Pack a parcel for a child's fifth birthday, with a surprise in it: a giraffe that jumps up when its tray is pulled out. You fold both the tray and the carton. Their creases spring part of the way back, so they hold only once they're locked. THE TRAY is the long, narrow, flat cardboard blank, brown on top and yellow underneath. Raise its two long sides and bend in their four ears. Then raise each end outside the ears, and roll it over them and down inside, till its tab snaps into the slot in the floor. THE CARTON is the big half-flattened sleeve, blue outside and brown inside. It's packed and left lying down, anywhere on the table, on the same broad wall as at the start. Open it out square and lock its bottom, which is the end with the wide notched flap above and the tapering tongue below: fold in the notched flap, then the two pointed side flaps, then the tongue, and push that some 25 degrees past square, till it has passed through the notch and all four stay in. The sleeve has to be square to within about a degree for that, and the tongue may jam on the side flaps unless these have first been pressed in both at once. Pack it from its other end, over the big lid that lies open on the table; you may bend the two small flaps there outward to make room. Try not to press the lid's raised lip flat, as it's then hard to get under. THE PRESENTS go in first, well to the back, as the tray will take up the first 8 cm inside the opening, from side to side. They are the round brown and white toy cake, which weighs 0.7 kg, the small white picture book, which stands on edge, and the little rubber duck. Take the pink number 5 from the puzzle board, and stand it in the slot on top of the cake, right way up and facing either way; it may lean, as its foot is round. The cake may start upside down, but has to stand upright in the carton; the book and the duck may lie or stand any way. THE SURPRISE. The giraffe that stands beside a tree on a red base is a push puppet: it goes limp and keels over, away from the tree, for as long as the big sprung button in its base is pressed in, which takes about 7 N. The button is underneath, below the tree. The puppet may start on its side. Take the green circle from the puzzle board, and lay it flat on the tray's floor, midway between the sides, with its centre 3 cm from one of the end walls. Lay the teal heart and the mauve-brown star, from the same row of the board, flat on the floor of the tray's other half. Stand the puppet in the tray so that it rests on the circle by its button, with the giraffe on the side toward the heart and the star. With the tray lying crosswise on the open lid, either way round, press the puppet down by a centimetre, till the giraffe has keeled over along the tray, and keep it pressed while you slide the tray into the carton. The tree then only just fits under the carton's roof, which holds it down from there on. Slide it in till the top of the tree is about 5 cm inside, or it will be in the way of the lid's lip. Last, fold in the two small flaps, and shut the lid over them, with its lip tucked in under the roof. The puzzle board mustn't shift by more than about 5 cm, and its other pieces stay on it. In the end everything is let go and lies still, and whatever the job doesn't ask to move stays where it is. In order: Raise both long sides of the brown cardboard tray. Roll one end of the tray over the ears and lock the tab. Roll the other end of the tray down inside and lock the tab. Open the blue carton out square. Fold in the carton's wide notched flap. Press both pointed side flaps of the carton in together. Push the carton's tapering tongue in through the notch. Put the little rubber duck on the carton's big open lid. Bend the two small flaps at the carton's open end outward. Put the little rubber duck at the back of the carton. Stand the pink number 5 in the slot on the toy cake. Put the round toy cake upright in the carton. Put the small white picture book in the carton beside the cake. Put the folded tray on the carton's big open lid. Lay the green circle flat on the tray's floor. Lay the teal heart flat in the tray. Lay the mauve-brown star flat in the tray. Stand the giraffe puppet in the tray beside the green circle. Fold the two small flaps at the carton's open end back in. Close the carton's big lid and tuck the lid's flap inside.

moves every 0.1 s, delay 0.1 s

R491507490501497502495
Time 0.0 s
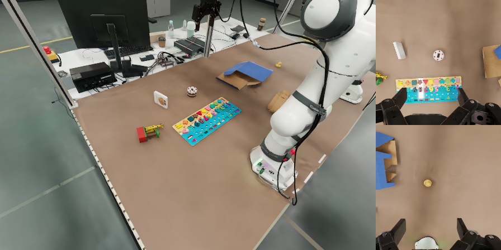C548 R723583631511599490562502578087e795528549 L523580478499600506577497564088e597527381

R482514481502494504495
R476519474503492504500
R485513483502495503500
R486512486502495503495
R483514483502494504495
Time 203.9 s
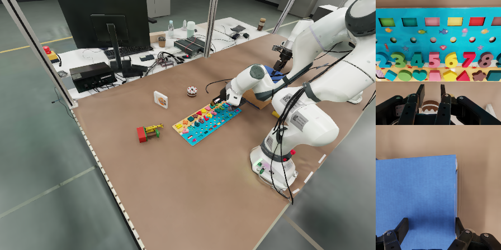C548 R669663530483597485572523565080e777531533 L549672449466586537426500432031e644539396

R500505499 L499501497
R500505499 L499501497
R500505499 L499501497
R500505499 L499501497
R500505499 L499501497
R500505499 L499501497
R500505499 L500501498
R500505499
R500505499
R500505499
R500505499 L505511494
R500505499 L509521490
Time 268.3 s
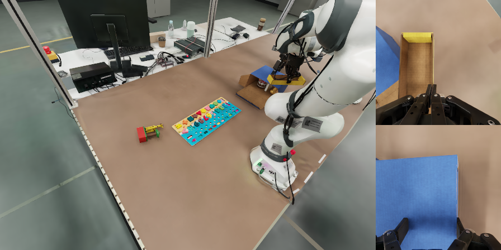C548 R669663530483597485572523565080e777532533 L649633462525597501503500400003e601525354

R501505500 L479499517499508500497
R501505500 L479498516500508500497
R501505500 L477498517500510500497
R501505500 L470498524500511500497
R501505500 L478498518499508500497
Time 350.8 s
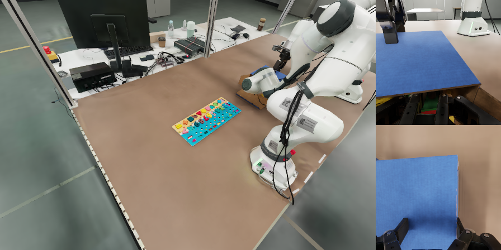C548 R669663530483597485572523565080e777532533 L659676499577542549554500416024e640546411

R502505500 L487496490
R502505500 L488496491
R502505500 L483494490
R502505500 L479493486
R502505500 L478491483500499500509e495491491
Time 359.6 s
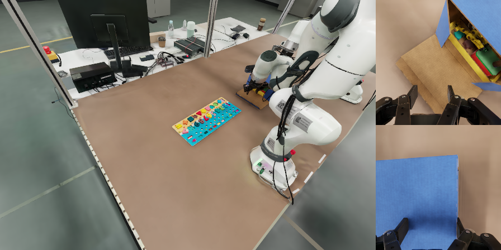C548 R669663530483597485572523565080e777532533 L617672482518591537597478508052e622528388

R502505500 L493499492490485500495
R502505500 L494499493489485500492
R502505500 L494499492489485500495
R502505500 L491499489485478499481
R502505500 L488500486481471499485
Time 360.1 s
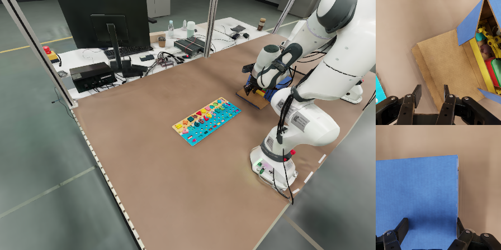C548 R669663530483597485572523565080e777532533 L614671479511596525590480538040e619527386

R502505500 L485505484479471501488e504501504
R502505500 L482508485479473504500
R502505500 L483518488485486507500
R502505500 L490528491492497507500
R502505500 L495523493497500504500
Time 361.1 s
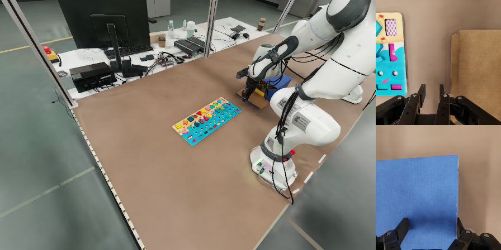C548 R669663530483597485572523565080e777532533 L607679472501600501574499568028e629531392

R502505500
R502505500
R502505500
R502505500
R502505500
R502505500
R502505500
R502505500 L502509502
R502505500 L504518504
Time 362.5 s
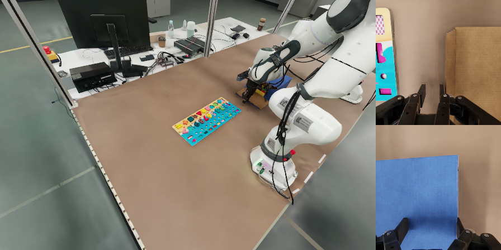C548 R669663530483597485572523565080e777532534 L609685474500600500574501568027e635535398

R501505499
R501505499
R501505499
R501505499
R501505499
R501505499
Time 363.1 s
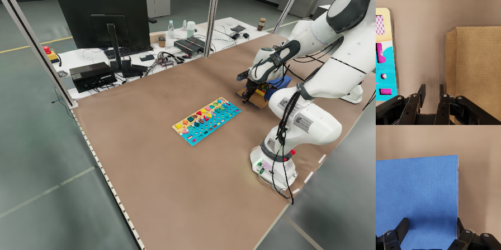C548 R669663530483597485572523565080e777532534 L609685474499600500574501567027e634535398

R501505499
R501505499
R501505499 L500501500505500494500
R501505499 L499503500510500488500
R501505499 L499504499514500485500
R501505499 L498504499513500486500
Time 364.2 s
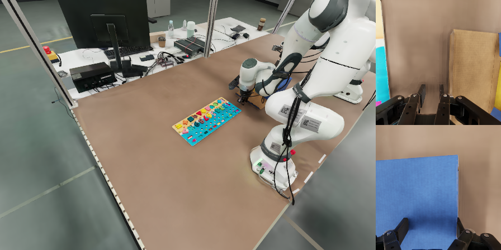C548 R669663530483597485572523565080e777532534 L609687474528592526568462563028e621533400

R501505499 L505499505
R501505499 L506499505499500500500
R501505499 L508498507499501501500
R501505499 L510499509497501503500
R501505499 L510501508495500505500
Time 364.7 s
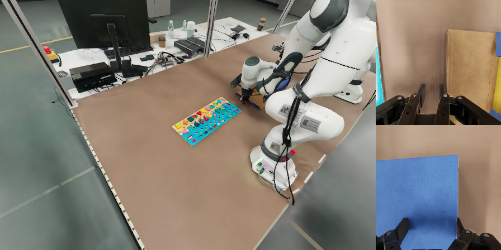C548 R669663530483597485572523565080e777532534 L611686476525594524569465563027e623533400

R501505499 L506502504495500504500
R501505499 L503501502
R501505499
R501505499
R501505499
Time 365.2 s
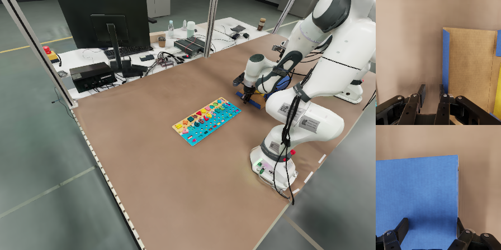C548 R669663530483597485572523565080e777532534 L612687477521596520570471565027e625534400

R501505499
R501505499
R501505499
R501505499
R501505499
R501505499
R501505499
R501505499
R501505499
R501505499 L501497501506500494500
R501505499 L502495503511500488500
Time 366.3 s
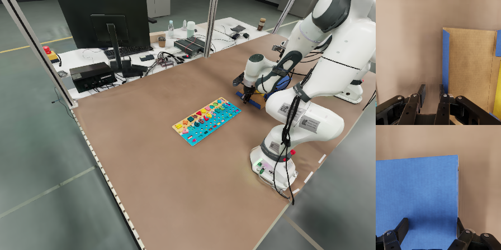C548 R669663530483597485572523565080e777532534 L613687478524595521570468564027e623534400

R501505499 L503490503514500485500
R501505499 L503487503513500486500
R501505499 L507484503513500486500
R501505499 L508484504513500486500
R501505499 L508486505513500486500
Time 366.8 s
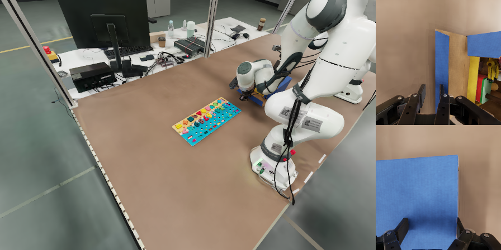C548 R669663530483597485572523565080e777532534 L615679481547577544556436552027e616532398

R501505499 L509488505512500486500
R501505499 L510488506512500486500
R501505499 L509491506511500488500
R501505499 L510491507510500489500
R501505499 L510491507508501490500
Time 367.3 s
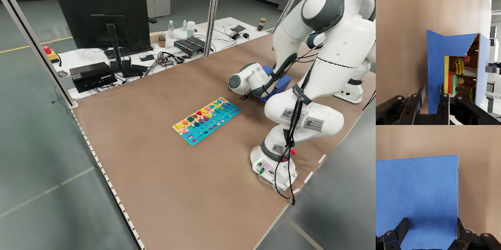C548 R669663530483597485572523565080e777532534 L620672486562552558538415535028e613532399

R501505499 L510492507504501495500
R501505499 L509494507
R501505499 L511494507
R501505499 L512495507497500502500
R501505499 L511497506495500504494
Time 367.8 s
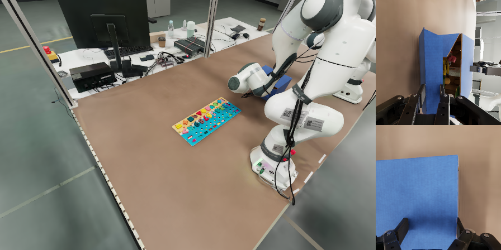C548 R669663530483597485572523565080e777532534 L625666490565547560535412531028e613532399

R501505499 L511497506494500505494
R501505499 L512497506494500505495
R501505499 L510499505494500505500
R501505499 L509501504494500506500
R501505499 L509502505493500506500
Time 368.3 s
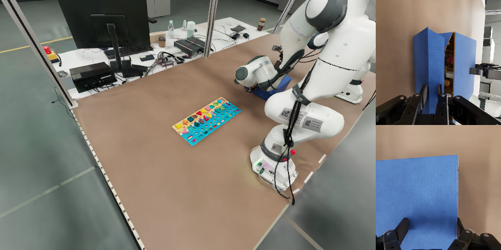C548 R669663530483597485572523565080e777532534 L629664494561556557541417538022e614530395

R501505499 L509503504493500506500
R501505499 L508505503494501506500
R501505499 L507505502496501504500
R501505499 L506505501497500502500
R501505499 L504506499
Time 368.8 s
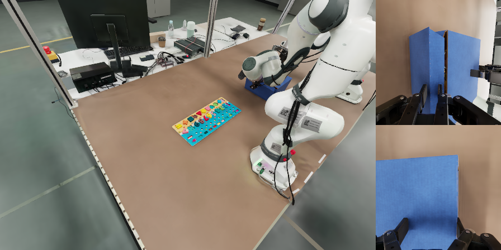C548 R669663530483597485572523565080e777532534 L633662498557563553547423543022e616530393

R501505499 L504506500500500499500
R501505499 L505505501502500497500
R501505499 L505505501503501497500
R501505499 L506504502501501498500
R501505499 L508502503500500498500
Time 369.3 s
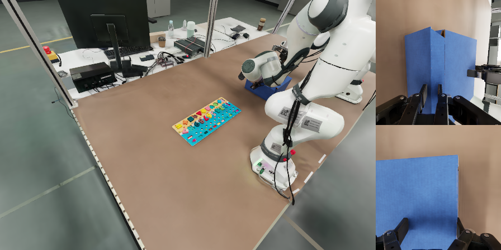C548 R669663530483597485572523565080e777532534 L634662499559559555544420540022e617530394

R501505499 L508502503e500502505
R501505499 L508502503
R501505499 L507502503
R501505499 L508502503
R501505499 L508502503
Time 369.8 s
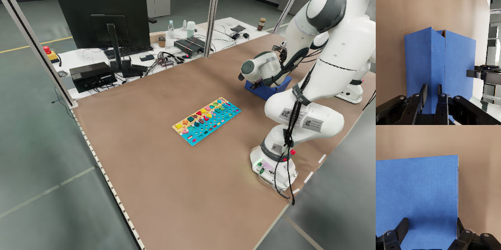C548 R669663530483597485572523565080e777532534 L634662499559559556542419540022e616530395

R501505499 L507502503
R501505499 L507502503
R501505499 L507502503
R501505499 L507502503
R501505499 L508502503
R501505499 L508502503
R501505499 L508502503
R501505499 L507502503
R501505499 L506502501
R501505499 L504502500
R501505499 L502502498
R501505499 L501502497
R501505499 L499503496
R501505499 L498504495
R501505499 L498505495
R501505499 L499507495
R501505499 L499507495
R501505499 L499507496
R501505499 L499507496
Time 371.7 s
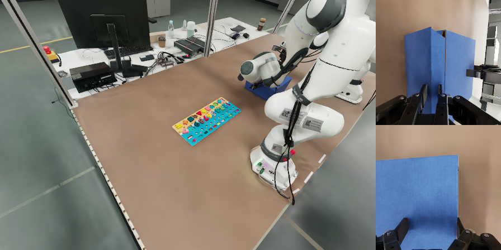C548 R669663530483597485572523565080e777532534 L634662499560558556542418540022e615530395

R501505499 L499507496
R501505499 L499507496
R501505499 L499507496
R501505499 L499507496
R501505499 L499507496
R501505499 L499507496
R501505499 L499507496
R501505499 L499507496
R501505499 L499507496
R501505499 L499507496
R501505499 L499507495499501501507
R501505499 L499507495499501501507
R501505499 L499507495499501501506
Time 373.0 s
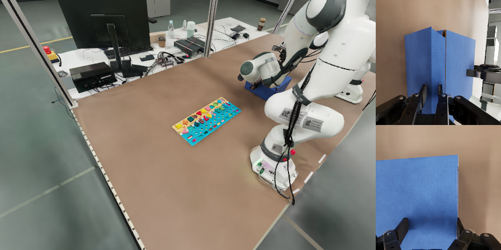C548 R669663530483597485572523565080e777532534 L634663498560558556542418539029e616530395

R501505499 L500505496
R501505499 L500505496
R501505499 L499506496
R501505499 L500506496
R501505499 L500506496
R501505499 L500506496
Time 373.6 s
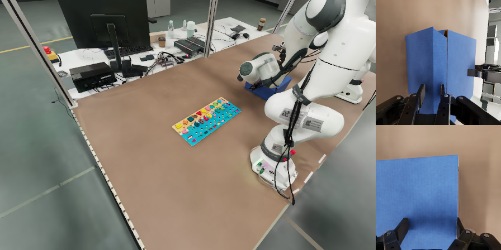C548 R669663530483597485572523565080e777532534 L634663498560558556542418539030e616531396

R501505499 L499506496
R501505499 L500506496
R501505499 L500506496
R501505499 L500506496
R501505499 L499506496
R501505499 L500506496
R501505499 L500506496
R501505499 L499506496
R501505499 L499506496
R501505499 L500506496
R501505499 L500503496
R501505499 L500501496
R501505499 L498501495
R501505499 L497502493
R501505499 L497503493
R501505499 L497503494
R501505499 L499505495
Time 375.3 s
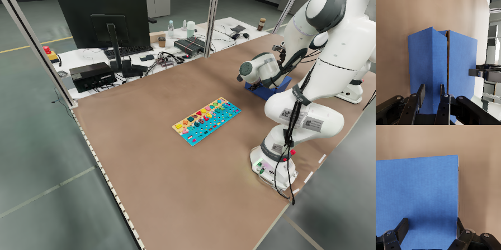C548 R669663530483597485572523565080e777532534 L633663497560558555543419539030e615530395

R501505499 L499506495
R501505499 L499506496
R501505499 L500506496
R501505499 L500506496
R501505499 L500506496
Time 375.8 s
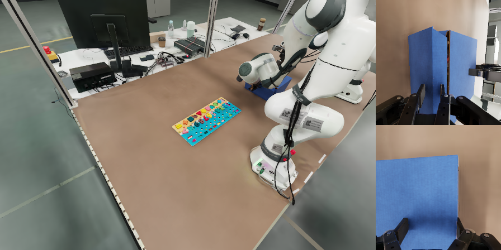C548 R669663530483597485572523565080e777532534 L632663497560558556542418539030e615530395

R501505499 L500506496
R501505499 L500506496
R501505499 L500506496
R501505499 L500506496
R501505499 L500506496
R501505499 L500506496
R501505499 L500506496
R501505499 L500506496
R501505499 L500506496
R501505499 L500507496
R501505499 L499508496
R501505499 L499509496
R501505499 L499509495
R501505499 L499509496
R501505499 L500507496
R501505499 L500507496
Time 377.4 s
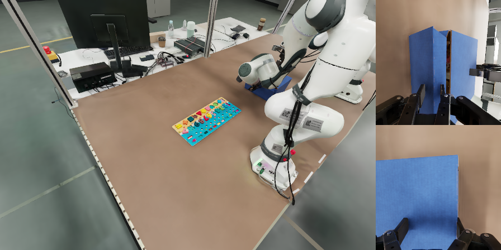C548 R669663530483597485572523565080e777532534 L632664497560557556542418539030e615531396

R501505499 L499507496
R501505499 L499507496
R501505499 L500507496
R501505499 L500507496
R501505499 L499507496
R501505499 L499507496
R501505499 L500507496
R501505499 L500507496
R501505499 L499507496
R501505499 L499507496
R501505499 L500509496
R501505499 L500510496
R501505499 L502510498
R501505499 L504508500
R501505499 L505505502499500501494
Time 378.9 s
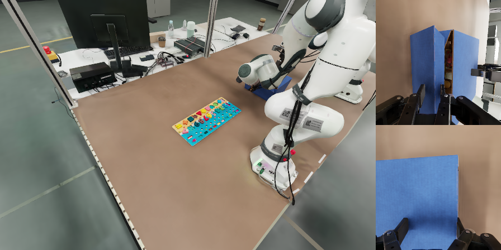C548 R669663530483597485572523565080e777532534 L633665497560558555542418539030e616531397

R501505499 L505503502499500501494
R501505499 L504503501498500501495
R501505499 L505502502
R501505499 L506501503
R501505499 L506501503
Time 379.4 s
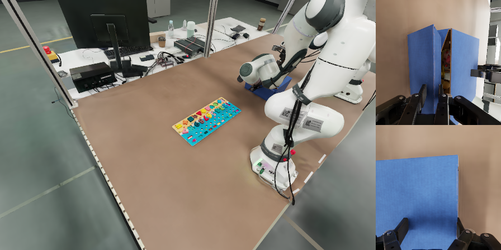C548 R669663530483597485572523565080e777532534 L635665499560558555543419539024e617531397

R501505499 L505501501
R501505499 L504501501
R501505499 L504502501
R501505499 L503502500
R501505499 L503502500
R501505499 L503502500
R501505499 L503502500
R501505499 L503502500
R501505499 L503502500
R501505499 L503502500
R501505499 L503502500
R501505499 L503502500
R501505499 L503502500
R501505499 L503500501
R501505499 L503498502
R501505499 L503497503
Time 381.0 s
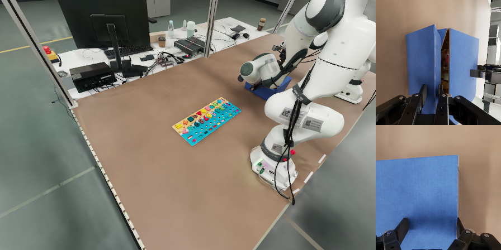C548 R669663530483597485572523565080e777532534 L635665499559559555543419540024e617531397

R501505499 L504496503
R501505499 L505496504
R501505499 L506495505
R501505499 L505495505
R501505499 L504496504
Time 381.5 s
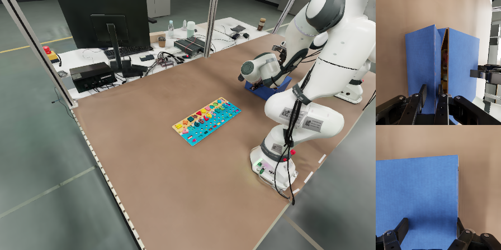C548 R669663530483597485572523565080e777532534 L635665500559560554544420540024e617531397

R501505499 L504496504
R501505499 L504496504
R501505499 L504496504
R501505499 L504496504
R501505499 L504496504
R501505499 L504496504
R501505499 L504496504
R501505499 L504496504
R501505499 L504496504
R501505499 L504496504
R501505499 L504496504
R501505499 L504496503501501499507
R501505499 L504496503501501499507
R501505499 L503497503501500499506
R501505499 L502499501
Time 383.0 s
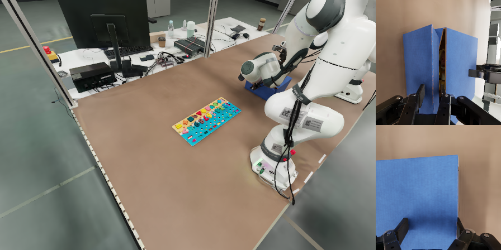C548 R669663530483597485572523565080e777532534 L636664500560559555544419539031e617531397

R501505499 L501499501
R501505499 L501499501
R501505499 L501499501
R501505499 L501499501
R501505499 L501499501
R501505499 L501499501
R501505499
R501505499
R501505499
R501505499
R501505499
R501505499
R501505499
R501505499
R501505499
R501505499 L500500500
R501505499 L498500498
R501505499 L497501497
R501505499 L495501495
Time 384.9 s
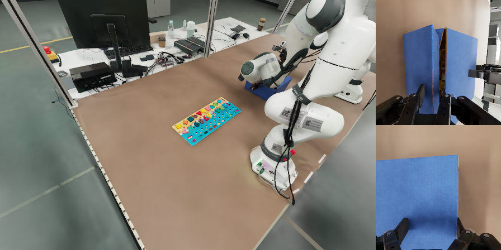C548 R669663530483597485572523565080e777532534 L636664500560558555543419539031e617531397

R501505499 L496501496
R501505499 L497501497
R501505499 L497501497
R501505499 L497501497
R501505499 L497501497
R501505499 L497501497
R501505499 L497501497
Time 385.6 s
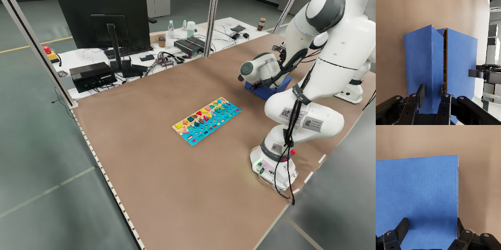C548 R669663530483597485572523565080e777532534 L635664500560558555543419539031e617531397

R501505499 L498501498
R501505499 L499501498
R501505499
R501505499
R501505499
R501505499
R501505499 L501501500500501499500
R501505499 L502501501501501498500
R501505499 L504501503502500497500
